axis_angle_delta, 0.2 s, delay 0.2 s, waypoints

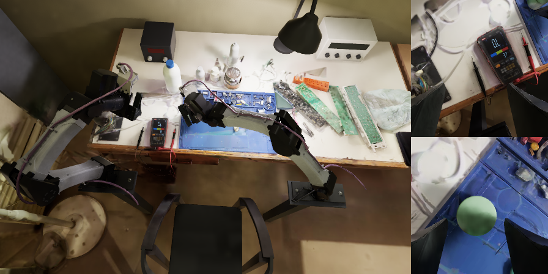R 310 111 44, 58 48 -66, 64 -77 1, 70. L 224 324 212, 61 -28 -74, -42 -91 0, 75. Camera -238 25 984, 42 2 -91, 6 -100 1

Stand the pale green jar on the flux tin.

right position: 0.9 0.3 -0.9; rotation: 0.84 -0.53 -0.09 1.5; gripper: 6.9
left position: 0.0 0.0 0.0; rotation: -0.19 -0.87 0.45 0.7
